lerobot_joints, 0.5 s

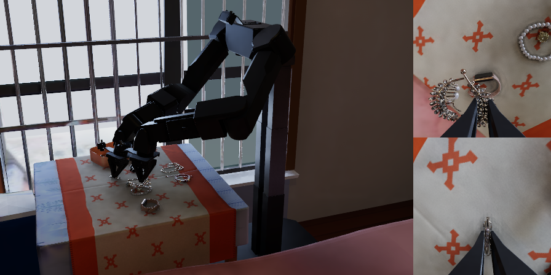R joints -46 -9 39 -37 -75 -64 24, 667 -33 14, 29 -2 -96, -68 -71 -19, 8. L joints 53 -38 -72 74 59 -6 -69, 614 240 108, 14 -4 -99, -66 -75 -6, 11. Torso joints 40. Base. Camera 910 1699 795, -32 -88 -34, -94 34 0
{"right_j1.pos": -45.5, "right_j2.pos": -9.2, "right_j3.pos": 39.0, "right_j4.pos": -37.0, "right_j5.pos": -74.7, "right_j6.pos": -63.9, "right_j7.pos": 24.3, "right_grip.pos": 8, "left_j1.pos": 53.1, "left_j2.pos": -38.4, "left_j3.pos": -71.8, "left_j4.pos": 74.4, "left_j5.pos": 59.0, "left_j6.pos": -5.7, "left_j7.pos": -68.9, "left_grip.pos": 11, "t1.pos": 40.0, "forward.pos": 0.0, "left.pos": 0.0, "turn_left.pos": 0.0}

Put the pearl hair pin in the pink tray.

{"right_j1.pos": -46.4, "right_j2.pos": -5.5, "right_j3.pos": 45.0, "right_j4.pos": -47.5, "right_j5.pos": -74.5, "right_j6.pos": -73.1, "right_j7.pos": 33.9, "right_grip.pos": 3, "left_j1.pos": 53.1, "left_j2.pos": -38.4, "left_j3.pos": -71.8, "left_j4.pos": 74.4, "left_j5.pos": 59.0, "left_j6.pos": -5.7, "left_j7.pos": -68.9, "left_grip.pos": 4, "t1.pos": 40.0, "forward.pos": 0.0, "left.pos": 0.0, "turn_left.pos": 0.0}
